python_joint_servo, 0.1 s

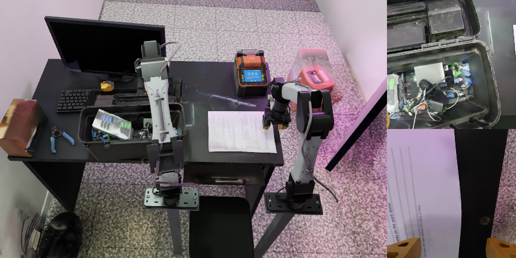R joints 7 111 72 -52 1 6, 338 -188 29, -1 0 -100, 2 -100 0, 45. L joints 12 76 98 -84 6 12, 274 269 319, 48 0 -88, -3 -100 -2, 94. Camera -464 132 1143, 57 2 -82, 4 -100 0
right.servo_j([0.116, 1.938, 1.262, -0.909, 0.011, 0.106])
right.gripper.move(0.045)
left.servo_j([0.205, 1.331, 1.706, -1.461, 0.104, 0.218])
left.gripper.move(0.094)

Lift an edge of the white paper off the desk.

right.servo_j([0.110, 1.947, 1.242, -0.885, 0.010, 0.098])
right.gripper.move(0.044)
